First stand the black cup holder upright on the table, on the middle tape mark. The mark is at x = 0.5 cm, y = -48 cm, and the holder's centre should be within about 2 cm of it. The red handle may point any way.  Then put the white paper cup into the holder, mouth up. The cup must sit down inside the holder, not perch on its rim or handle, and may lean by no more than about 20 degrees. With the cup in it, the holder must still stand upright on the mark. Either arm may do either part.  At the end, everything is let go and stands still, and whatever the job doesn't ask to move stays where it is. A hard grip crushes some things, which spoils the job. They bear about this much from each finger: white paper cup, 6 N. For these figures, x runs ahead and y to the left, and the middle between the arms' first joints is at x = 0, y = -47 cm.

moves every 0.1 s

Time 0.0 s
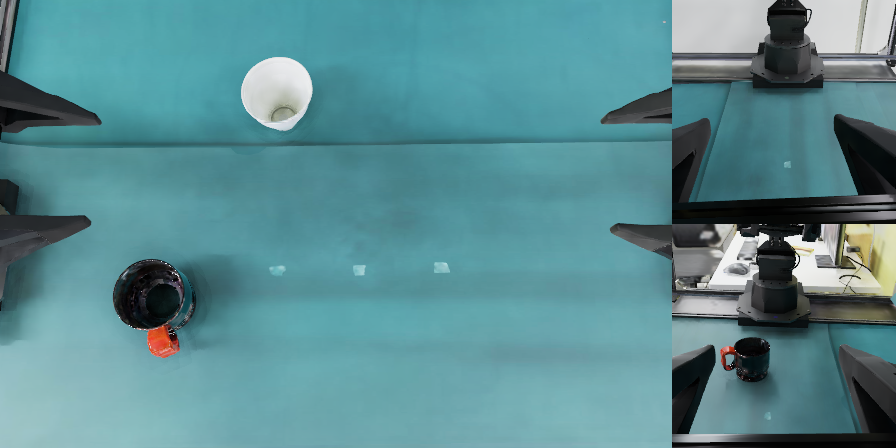C574 R541594284400500500500495600068 L456596284600502504504497400068

L499508500500500505460
L498515499499500510460
L497523498499500515471
L497526498499501519491
L497526497500501521500
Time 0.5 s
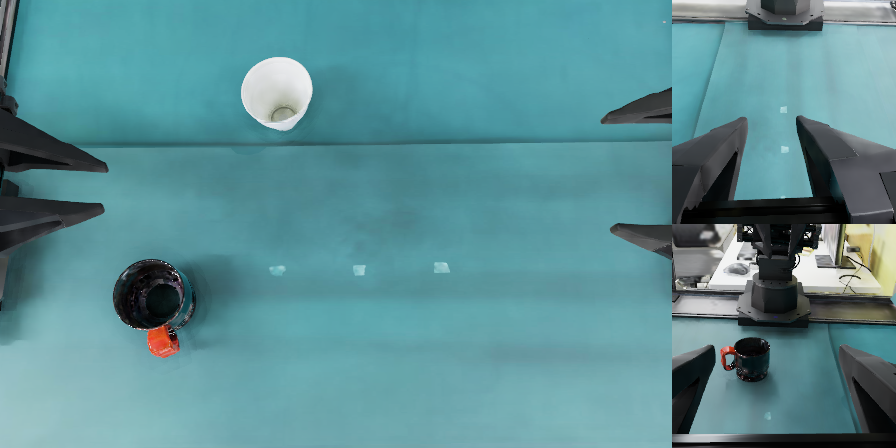C574 R541594284400500500500495600068 L455607283597523504505495400026

L498524497500501521500
L498524498500501521500
L498522498500501521500
L498522498500501522500
L499520498500501522500
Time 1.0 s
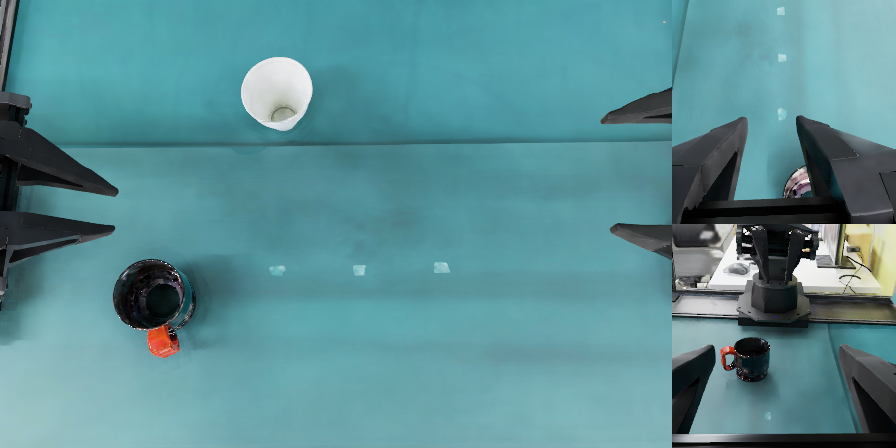C574 R541594284400500500500495600068 L453619283584554502505496400026

L499520498499501522500
L499519498499501521500
L499517498500500521500
L499517499500500521500
L499516498500501521500
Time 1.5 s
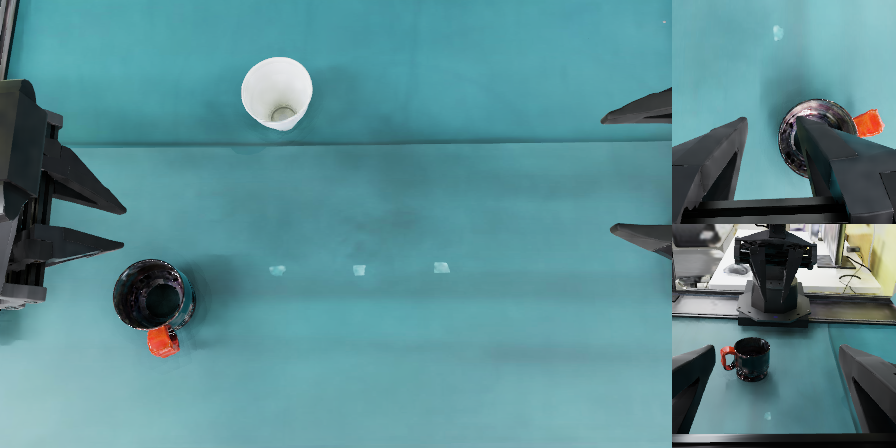C574 R541594284400500500500495600068 L451629282560580501506496400026

L499516499500501521500
L499514499500501521500
L499514499500501521500
L499513499501501521500
L499512499501501520500
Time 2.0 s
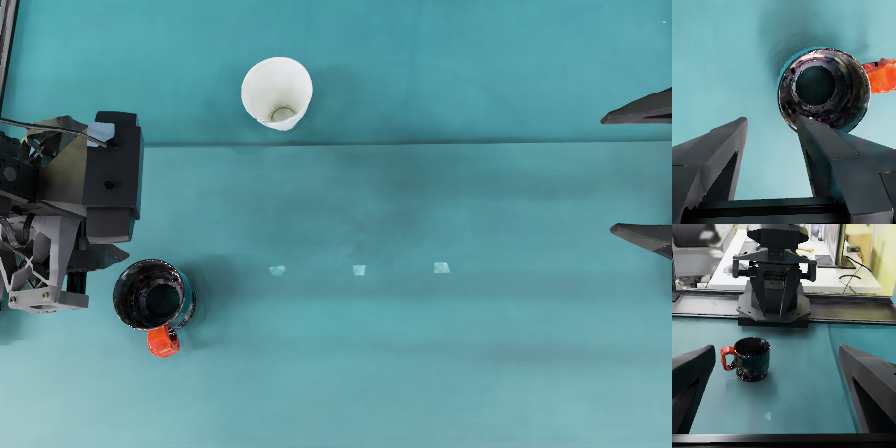C574 R541594284400500500500495600068 L449638281529596500507498400026

L501506498500501513500
L501505499500500510500
L502504499500500510500
L502504499501500510500
L502502499501500508500
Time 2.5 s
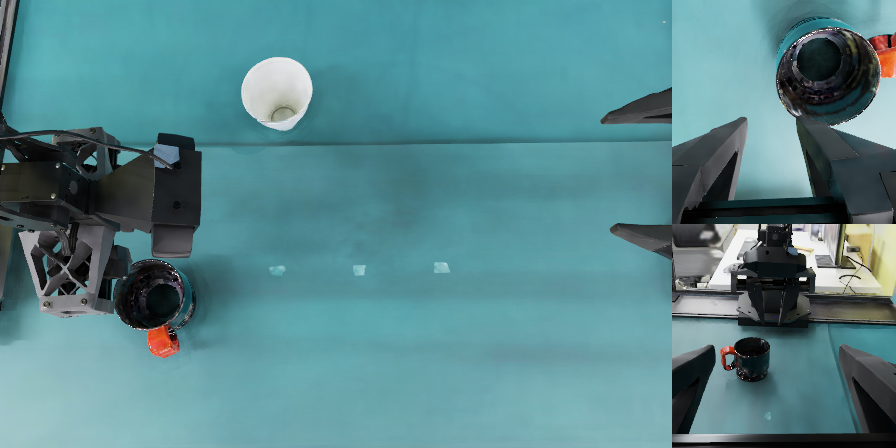C574 R541594284400500500500495600068 L448643281510600500507500400026

L502502499500500507500
L501502499500500508500
L502502500500500509500
L502500500500500505500
L503497500
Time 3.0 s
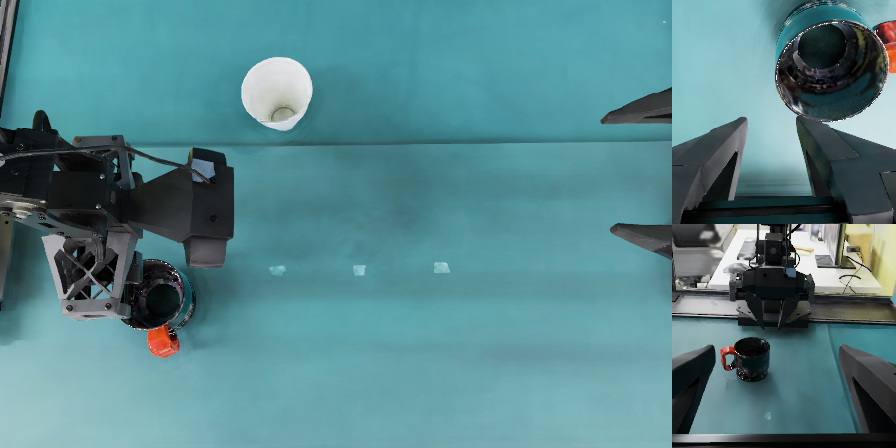C574 R541594284400500500500495600068 L447646281497600501507501400026

L503495500
L503495500
L503495500
L503495500
L502495500
L502496500
L501497500
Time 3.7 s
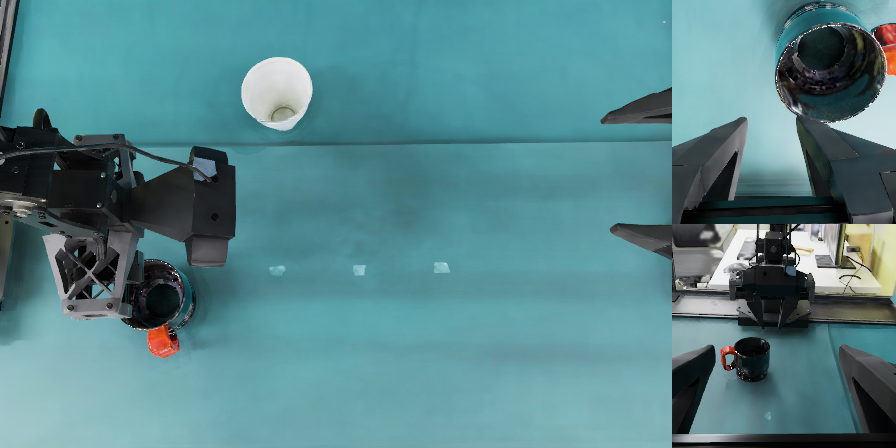C574 R541594284400500500500495600068 L448645281497600501507501400026

L500498500
hold
hold
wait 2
L501509500
L501519500
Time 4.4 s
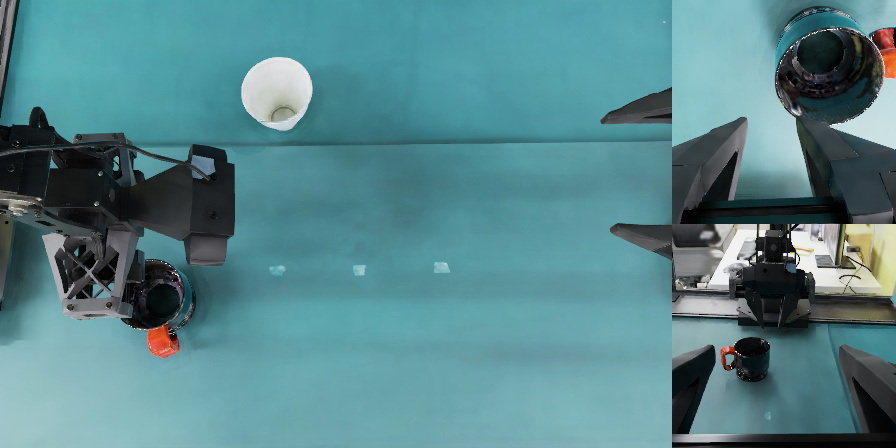C574 R541594284400500500500495600068 L449645281500600501507501400026

L500527499
L497529499
L496525499
L496522499
L495517499
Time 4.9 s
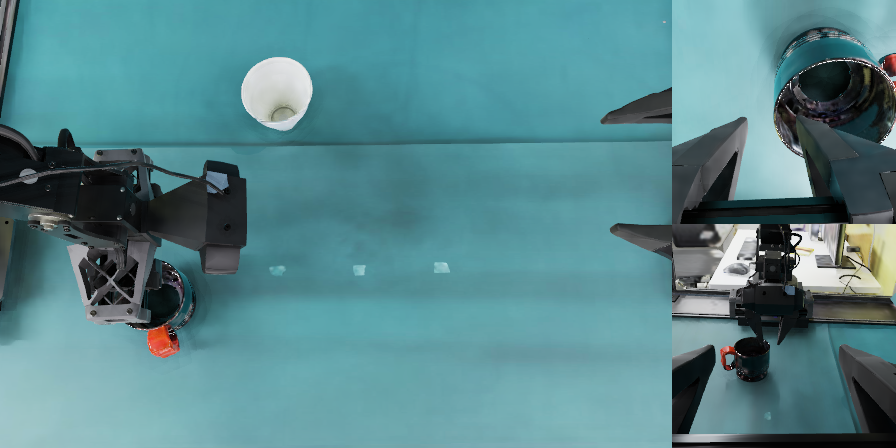C574 R541594284400500500500495600068 L450653281500600501507501400026

L495515499
L494515499
L495515499
L495515499
L495514499
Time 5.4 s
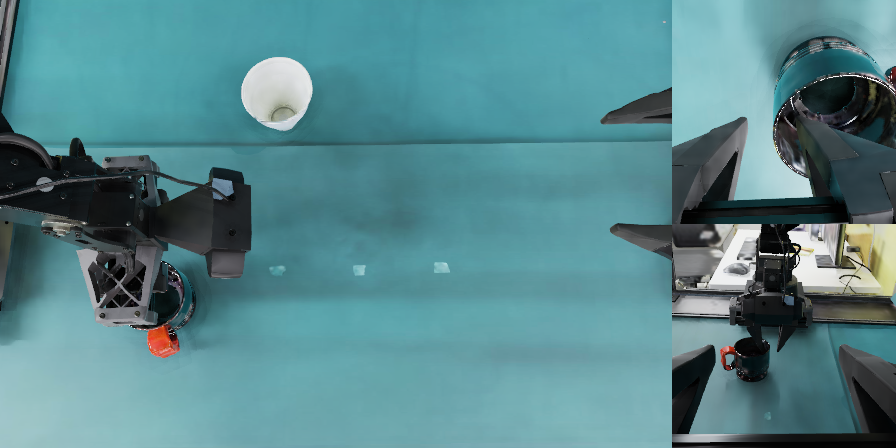C574 R541594284400500500500495600068 L450657281500600501507501400026

L494511499
L494508499
L494506499
L494506499
L494506499
L494506499
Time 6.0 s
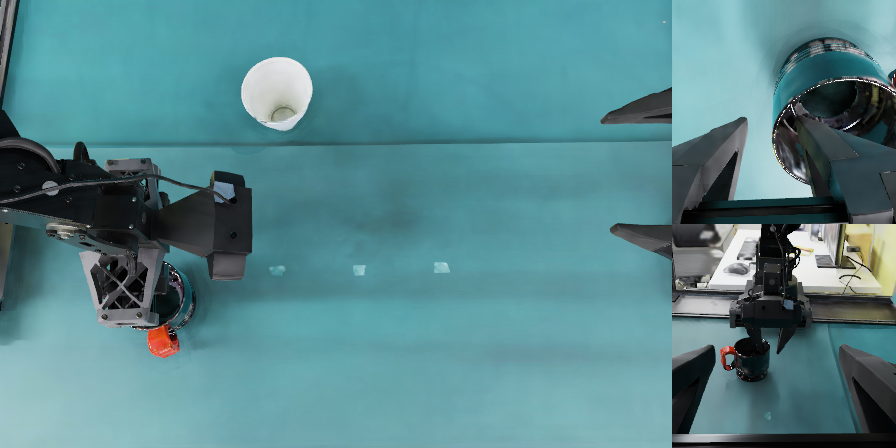C574 R541594284400500500500495600068 L449659281500600501506501400026

L495505499
L497503500
L498501500
hold
hold
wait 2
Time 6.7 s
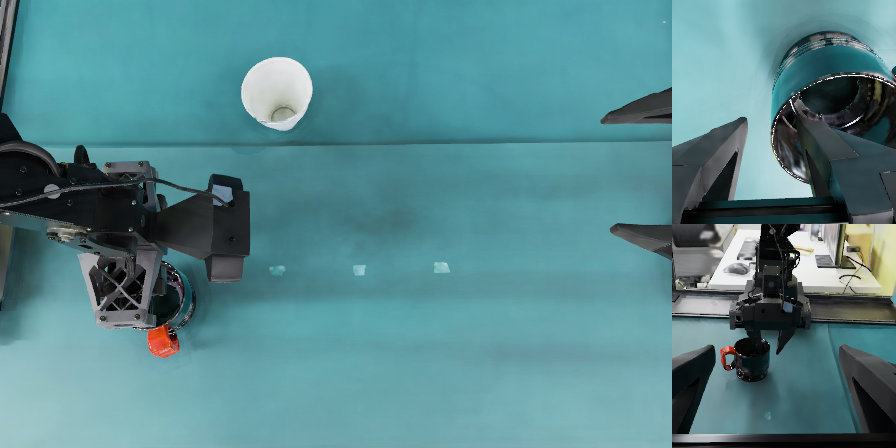C574 R541594284400500500500495600068 L448659280498600501507501400026

L500500500500500500473
L500500500500500500473
L500500500500500500487
hold
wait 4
L501492500
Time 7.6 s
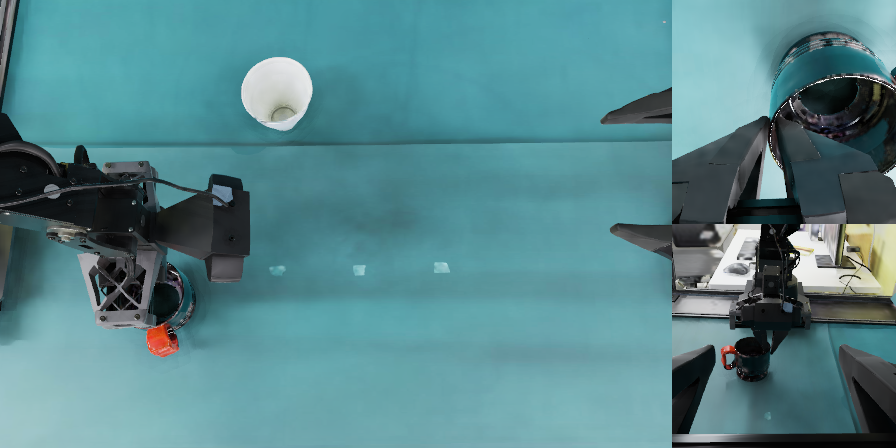C574 R541594284400500500500495600068 L448659280498600501507501400003

L501484500
L510473502
L521464503500501498498
L532468507
L539475509
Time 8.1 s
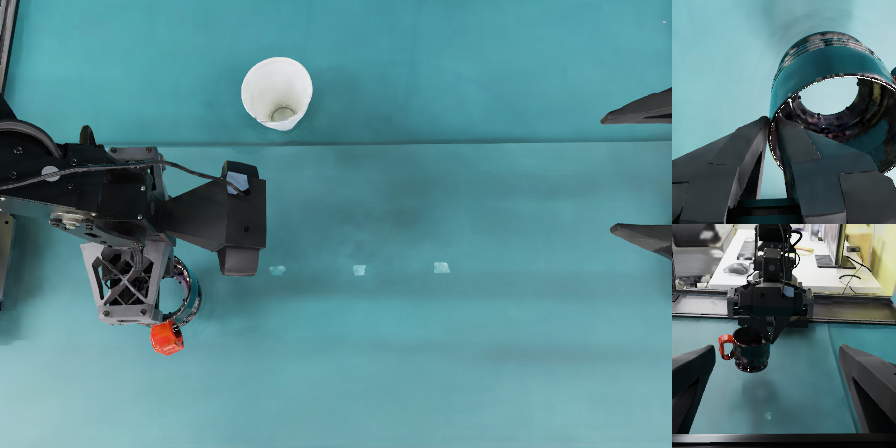C574 R541594284400500500500495600068 L454650281497600501505501400003

L540483511500501498498
L542489512
L544492513
L543494513
L543494513500501499498
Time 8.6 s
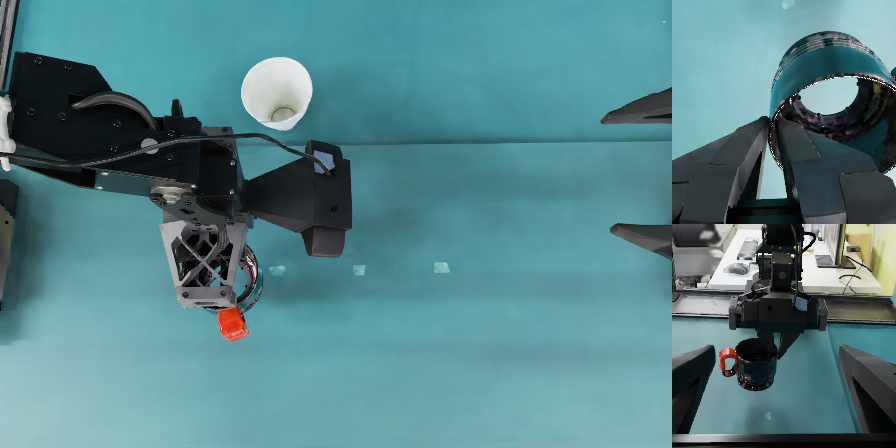C574 R541594284400500500500495600068 L471648284497600500504500400003

L545494513
L543494513
L543494514501501498498
L544495514
L543494514
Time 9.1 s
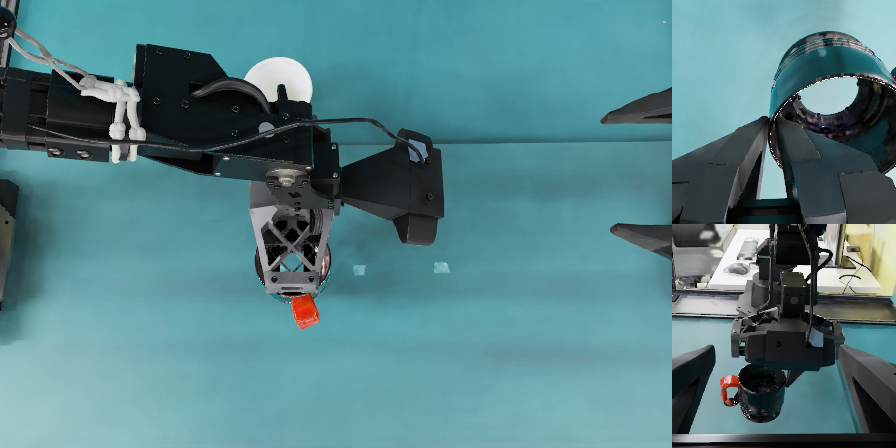C574 R541594284400500500500495600068 L488648287496600501502501400003

L542499514
L539503514500501497498
L534504513
L524500511
L516501508
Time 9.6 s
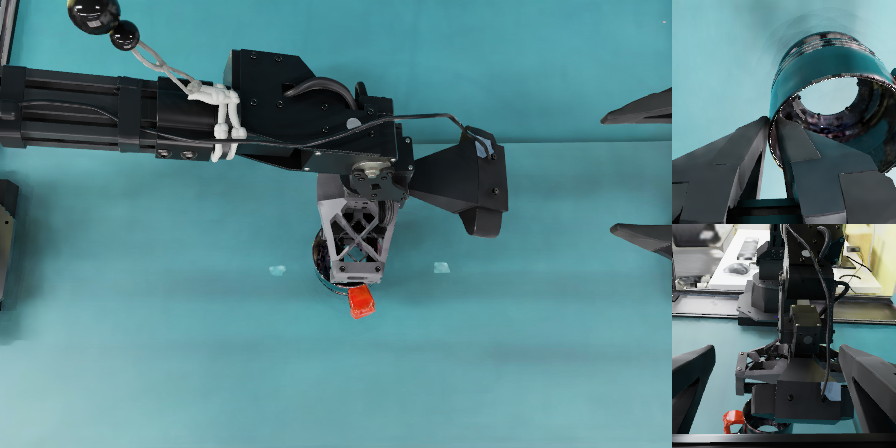C574 R541594284400500500500495600068 L500653290495600500501500400003

L511503507
L510504507
L510502507500500497498
L509500507500500497498
L508496507500499497498
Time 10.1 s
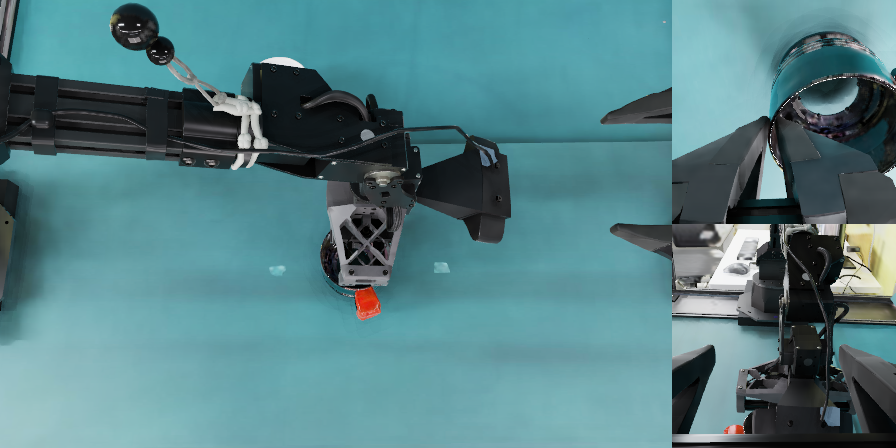C574 R541594284400500500500495600068 L502659291495600500501500400003

L507495507500499496498
L507496507500500496498
L505499507501500497498
L503499507
L503498506
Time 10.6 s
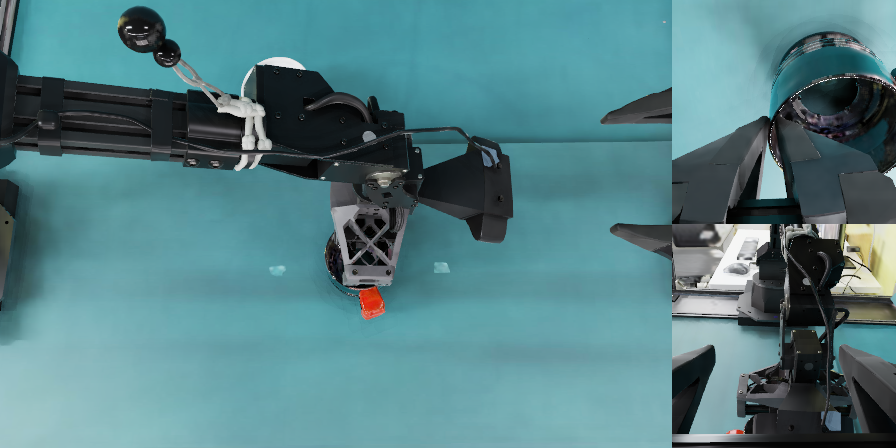C574 R541594284400500500500495600068 L503660291497600500501500400003

L502498506
L502498506
L502497506
L502497506
L502497506
L502497506
L502497506
L502497506500499498524
L502497506500499498524
L502496506500499498517
L502495505
L501495503
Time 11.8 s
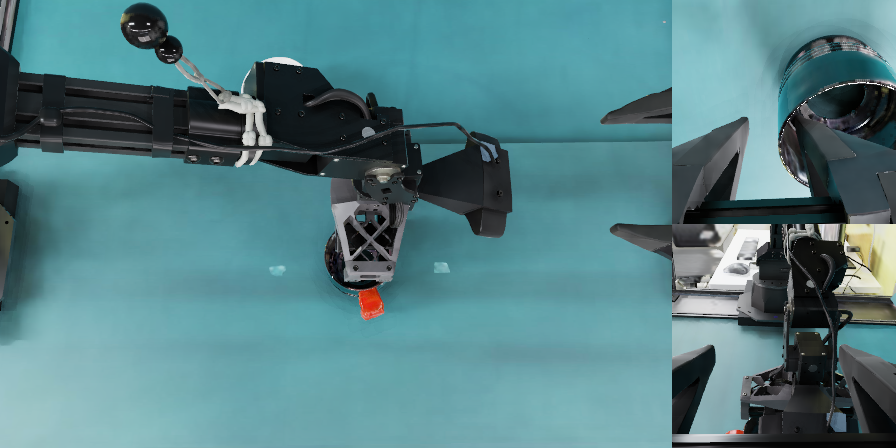C574 R541594284400500500500495600068 L503660292497600501502501400025

L501495501
L501496500
L501487500
L501477500
L500463502499497499500
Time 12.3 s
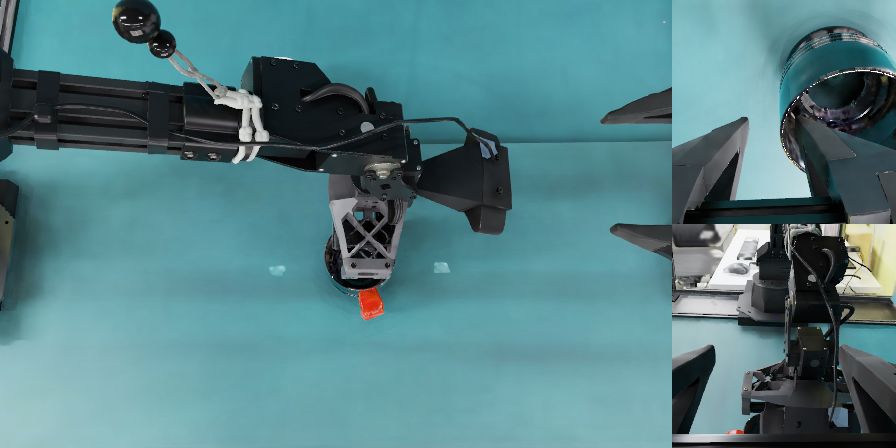C574 R541594284400500500500495600068 L502657292496600500501500400025

L501452504497494498500
L495456515495491497500
L488465525495489496500
L486474528496489497500
L482486530495489498500
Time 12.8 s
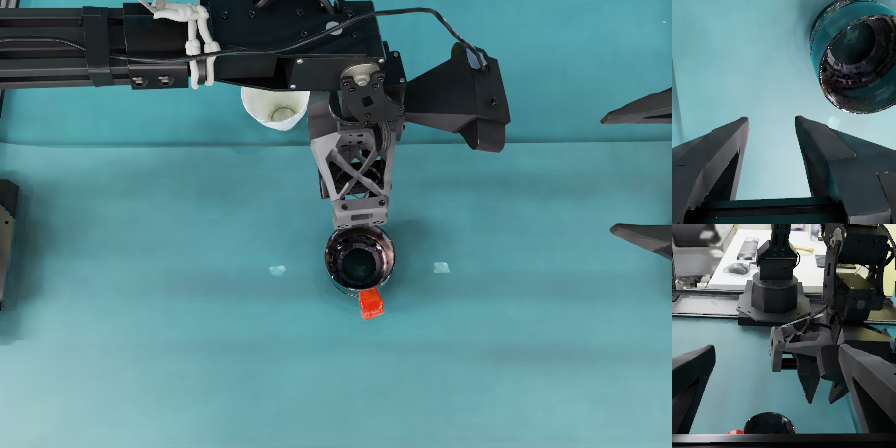C574 R541594284400500500500495600068 L498643300500600494514494401025

L479495529495490498500
L479500529495490498500
L480500532495490498500
L479501532494490498500
L480501530495491498500
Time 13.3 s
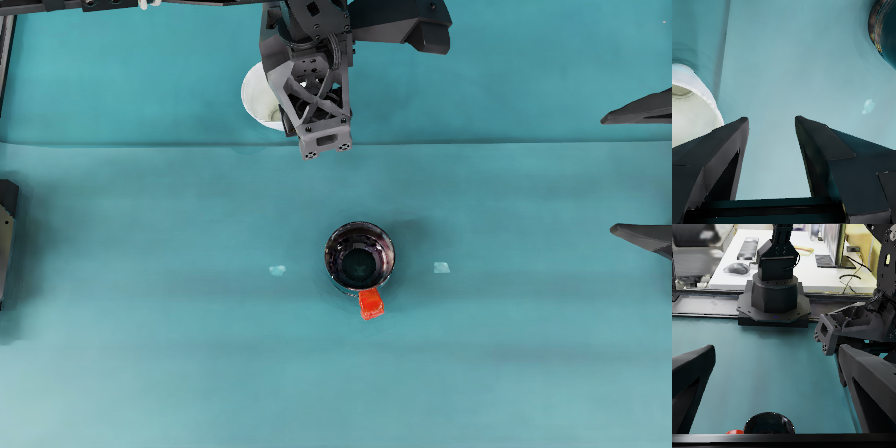C574 R541594284400500500500495600068 L489644314503599487529486405025

L479501531495490498500
L479501531495490498500
L480501530495491498500
L481501529495491498500
L484501524496492498500
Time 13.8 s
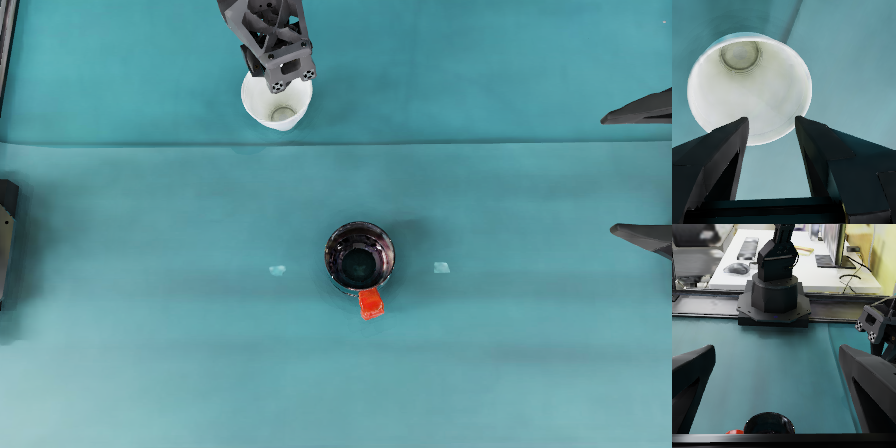C574 R541594284400500500500495600068 L480645328508598480542479412025

L486501520496493498500
L489501516497495499500
L493499510498497499500
L495500507498498499500
L495500505498498499500
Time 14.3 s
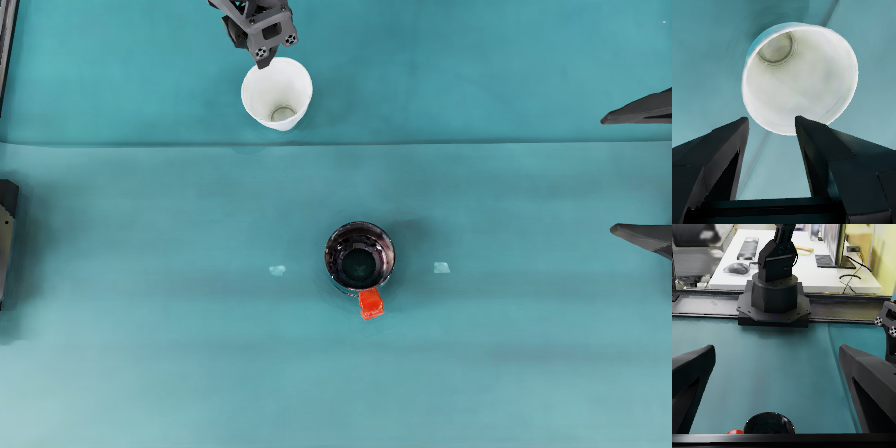C574 R541594284400500500500495600068 L476645334511597478547476415025

L495500507498497500500
L495500507498497500500
L496500506
L497501506498498499500
L497501506
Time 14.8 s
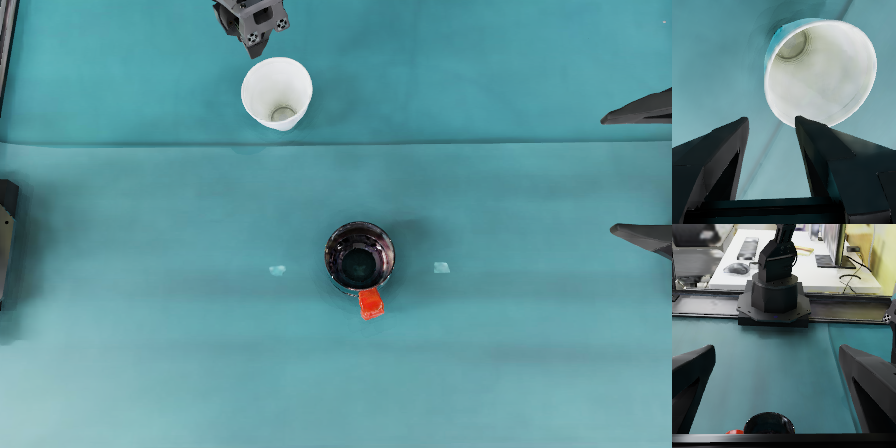C574 R541594284400500500500495600068 L474645337512597477550474417025

L498501504
hold
hold
L501502499
L501502499
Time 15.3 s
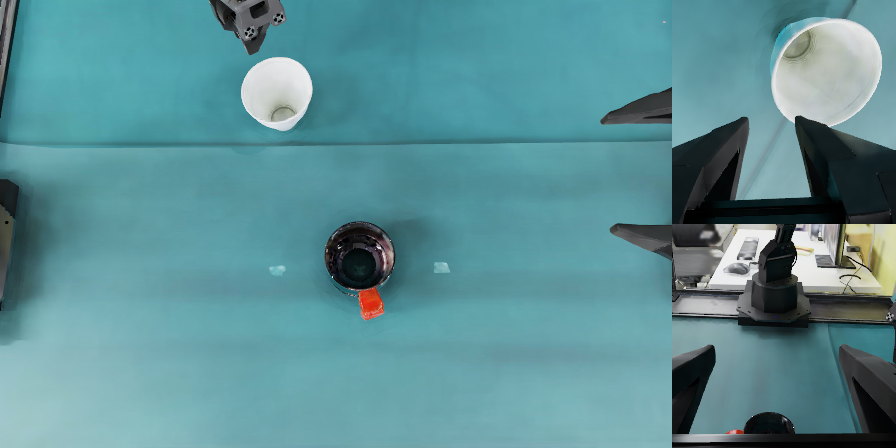C574 R541594284400500500500495600068 L473645338513596476550473418025

L501502500
hold
hold
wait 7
L501508498
L503514496
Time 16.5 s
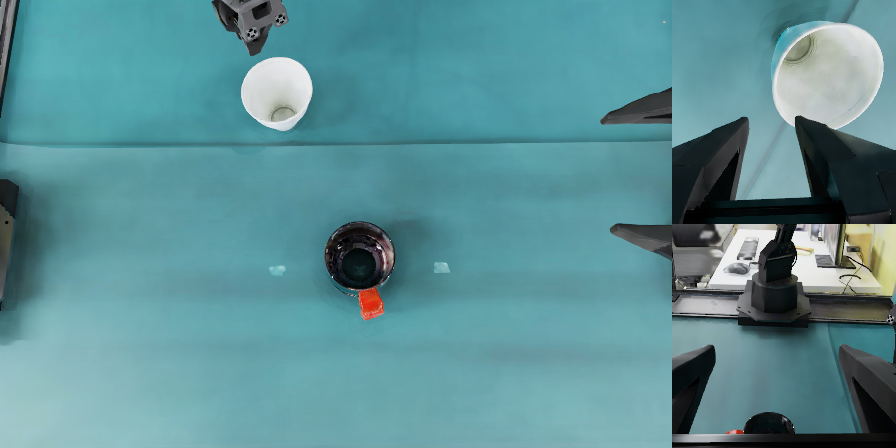C574 R541594284400500500500495600068 L474646338513596476550473418025

L503518494
L502517493
L502515492
L502513492
L501513492
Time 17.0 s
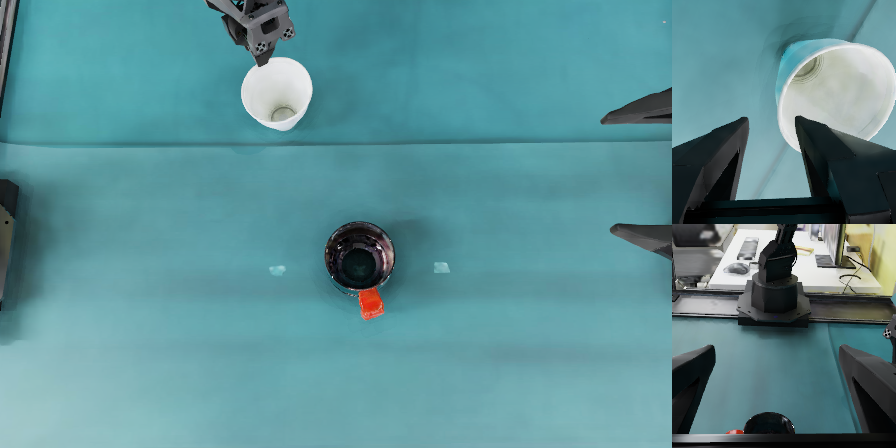C574 R541594284400500500500495600068 L475651338513596477551473418025

L501512492
L501511492
L501512492
L500509493
L499506493
